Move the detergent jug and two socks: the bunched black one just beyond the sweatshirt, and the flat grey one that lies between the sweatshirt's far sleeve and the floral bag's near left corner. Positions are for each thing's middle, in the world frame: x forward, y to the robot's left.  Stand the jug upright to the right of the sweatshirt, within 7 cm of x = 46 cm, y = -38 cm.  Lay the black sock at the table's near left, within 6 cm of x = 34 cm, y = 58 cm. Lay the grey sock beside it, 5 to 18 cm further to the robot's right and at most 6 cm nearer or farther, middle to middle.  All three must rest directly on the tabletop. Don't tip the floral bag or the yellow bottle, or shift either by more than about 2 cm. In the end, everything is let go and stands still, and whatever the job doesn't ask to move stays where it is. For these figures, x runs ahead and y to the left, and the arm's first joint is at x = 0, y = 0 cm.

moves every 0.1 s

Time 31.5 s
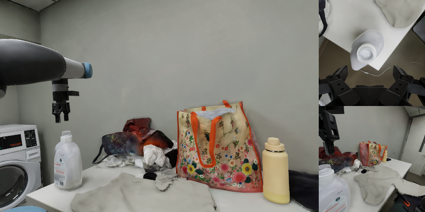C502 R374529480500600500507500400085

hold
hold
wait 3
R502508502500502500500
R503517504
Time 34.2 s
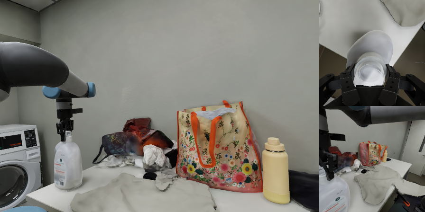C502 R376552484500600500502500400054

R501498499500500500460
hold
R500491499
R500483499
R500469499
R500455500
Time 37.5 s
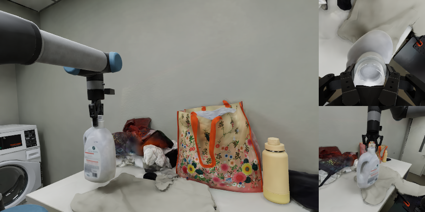C502 R434530451500600501502501400053

R602503433
R602504433
R602504433
R602504433
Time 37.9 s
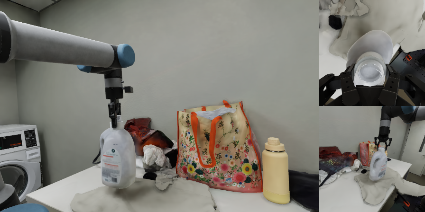C502 R460531437500600501502501400053

R602503433
R602503433
R602503433
R601503433
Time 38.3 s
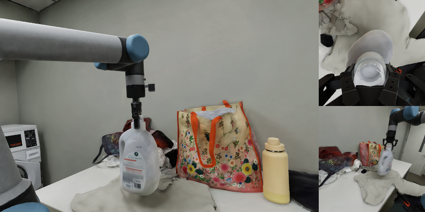C502 R485531422500600501502501400053

R601504433
R602503434
R603503434
R603502434
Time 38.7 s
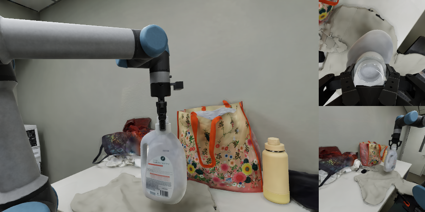C502 R510531408500600500502500400053

R604502434
R604502434
R604502434
R604502434
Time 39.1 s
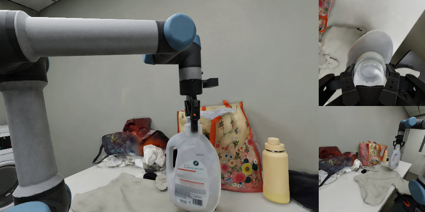C502 R535531393500600500502500400053

R604503434
R604503434
R601508436
R598512438
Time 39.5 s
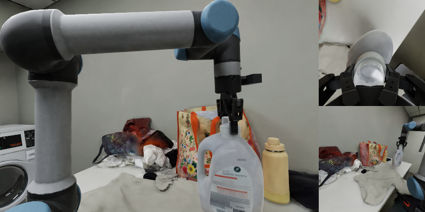C502 R560532379500600500502500400053

R582523447
R568531456
R546541469
R529548480
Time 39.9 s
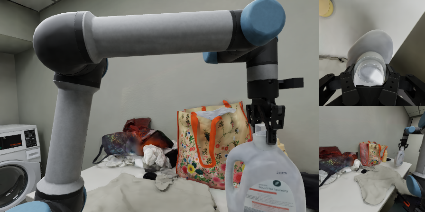C502 R578538369500600500502500400053

R516546488
R508543493
R503536496
R501531498
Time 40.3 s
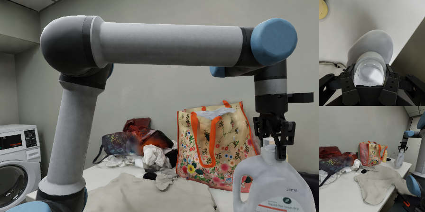C502 R581547367500600500502500400053

R500523498
R499516498
R499511498
R499507499
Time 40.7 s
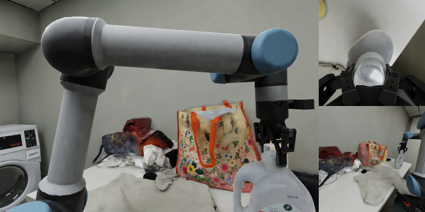C502 R581551367500600500502500400053

R499506499
R499505499
R498505499
R498504499
R498504499
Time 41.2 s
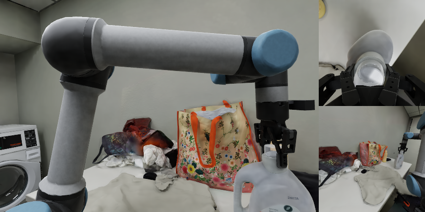C502 R581551366500600500502500400053

R498503500500500501532
R498502500500500501532
R498502500500500501532
R498502500500500501532
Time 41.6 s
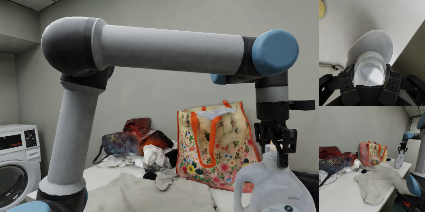C502 R581552366500600500502500400065

R498502500500500501528
R498502500500500501512
R498501500
hold
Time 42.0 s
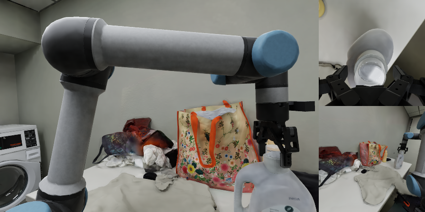C502 R581552366500600500502500400085

hold
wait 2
R501489500500499499500
R501479500500498499500
R501460501500496499500
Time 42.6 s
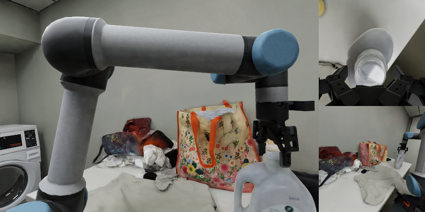C502 R580551366499600500503500400085

R500443501500494498500
R491437509500492498500
R481436517500491498500
R460448533500490498500
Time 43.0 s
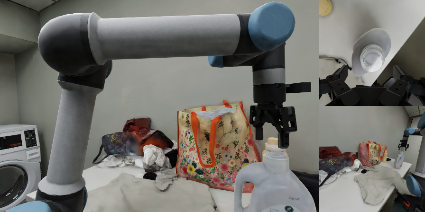C502 R579538368499600500508500400085

R443459548501489497500
R428475560501489497500
R418488568501489497500
R412498572501489498500
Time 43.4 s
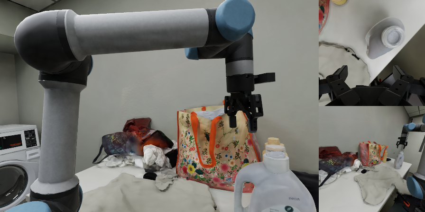C502 R563532380501600501517500402085

R409504574501490498500
R409509575501490498500
R409512576501489498500
R411516578501489498500
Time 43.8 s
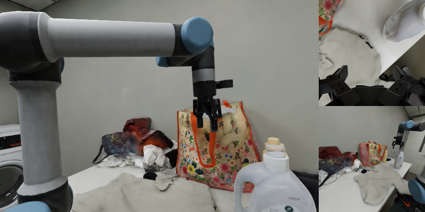C502 R541534397502600501526501403085

R413519580501489498500
R417524582501489498500
R420528584501489498500
R425534586501488497500
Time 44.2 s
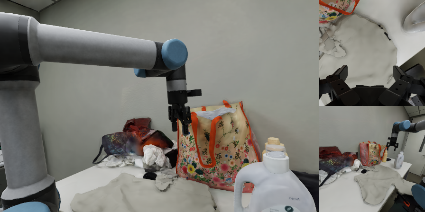C502 R521540416503600502535501406085

R429538588501488497500
R435543589501488497500
R440548591501488498500
R446553592501489498500
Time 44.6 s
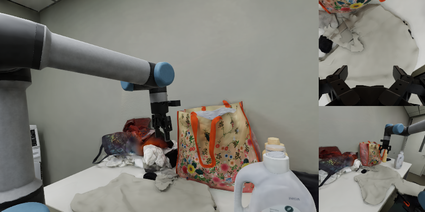C502 R505550437505600503544501410085

R450557592501489498500
R456561593501489498500
R460564593501489498500
R466567593501489499500
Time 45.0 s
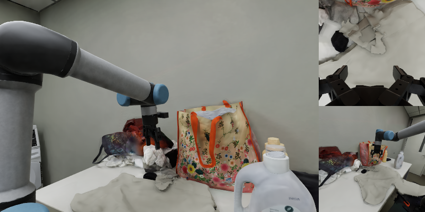C502 R494564458505600504552500415085

R470568594501489498500
R473566590501490498500
R476564586501490498500
R480554573501492499500
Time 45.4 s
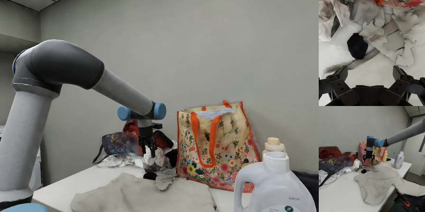C502 R487581479506600504559500419085

R483545562501493499500
R488530543501496499500
R492518528
R496508517
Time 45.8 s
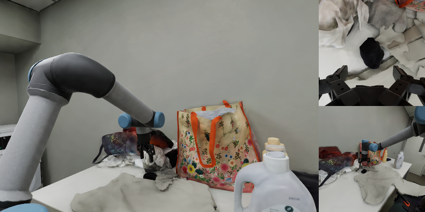C502 R483590490506600505562500422085

R498503510
R499500506
R499498504
R499498502
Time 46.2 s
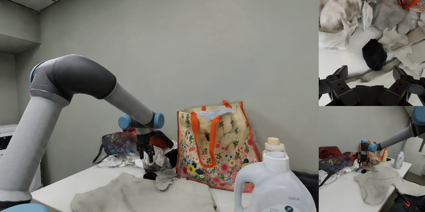C502 R483591492507600505563500422085

R500498501
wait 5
R502510497498498502500
R504520496497497504500
R507536494495495506500
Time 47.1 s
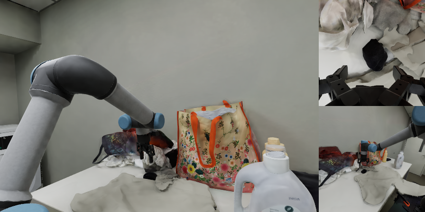C502 R483592492506600505564500423085

R509549493494494507500
R508555494495495506500
R506558496497497504500
R504551497498498503500
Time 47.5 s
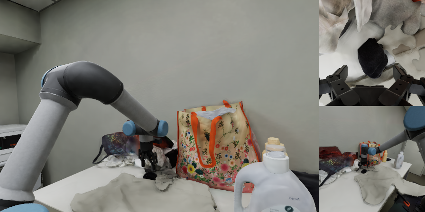C502 R485603491501600501567500425085

R502545498
R501536498
R500530498
R500521498
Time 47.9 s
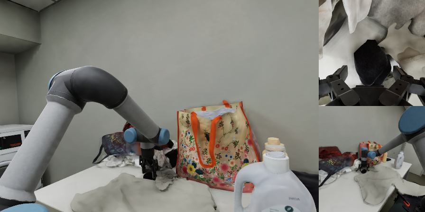C502 R485612491500600500567500426085

R500514498
R500509498
R500506498
R500504498
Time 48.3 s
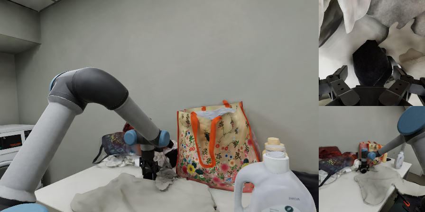C502 R485614491500600500567500426085

R500503499
R500502499500500500460
R500500499500500500460
R500499500500500500460
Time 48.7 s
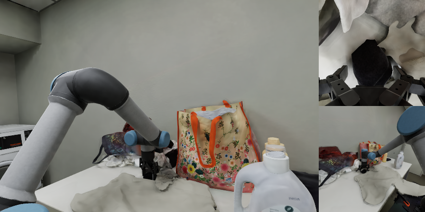C502 R485615490500600500567500426079

hold
R500498500500500500460
R500497500500500500460
R500497500500500500460
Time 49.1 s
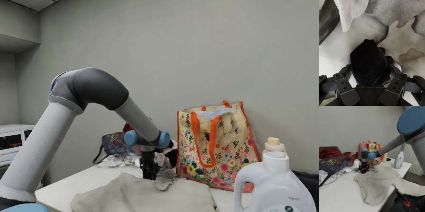C502 R485615490500600500567500426070

R500497500500500500460
R500497500
R500497500
R497488502
R495480503
R491466504
R487454505
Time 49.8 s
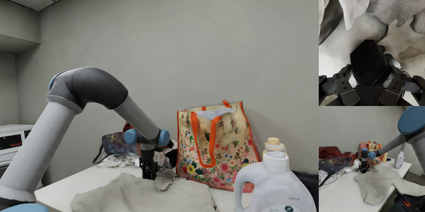C502 R484612490499600499567500426070

R479445503
R473439501
R458445499
R446452498
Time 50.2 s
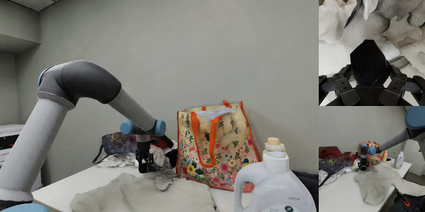C502 R478600490499600499567500426070

R435465497
R428476497
R433485497
R440490497
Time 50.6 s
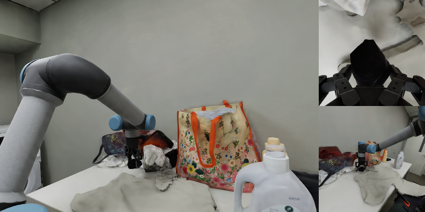C502 R463594488499600499567500426070

R457493498
R472494499
R484495500
R491495501
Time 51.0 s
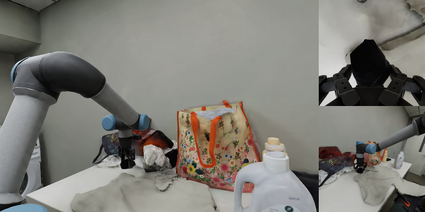C502 R455594488500600499567500426070

R495496501
R499497501
R501498501
R502499501
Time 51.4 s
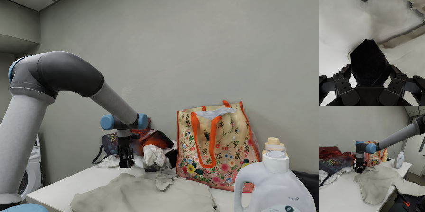C502 R454593488500600500567500426070

R503500500
R503500500
R503500500
R502500500
R502500500
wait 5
R487501500
R474502500500499500490
R451502500500497500490
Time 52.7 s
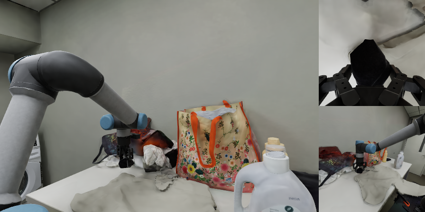C502 R452593488500600500567500426070

R432503500500496500490
R413503500500494500490
R400503500500493500490
R392503499500493500490
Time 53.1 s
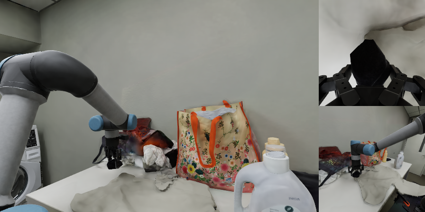C502 R434594488500600500570500429070

R387503499500493500490
R385503498500493500490
R384504498500492500490
R383505499500492500490
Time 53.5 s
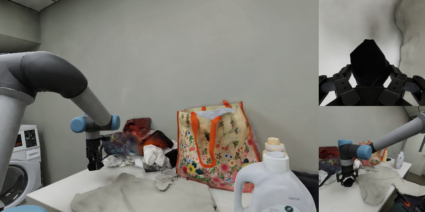C502 R407594487500600500575500433070

R383505499500492500490
R386510499500493500490
R390514498500493500490
R406522498500494500490
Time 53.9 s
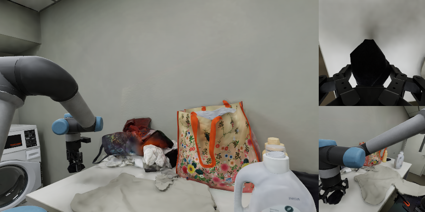C502 R380596487500600500579500438070

R421529498500495500490
R444538498500496500490
R462545499
R477543499
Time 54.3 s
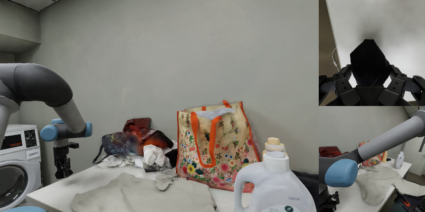C502 R366604486500600500581500441070

R487540499
R493534498
R496529498
R497521497
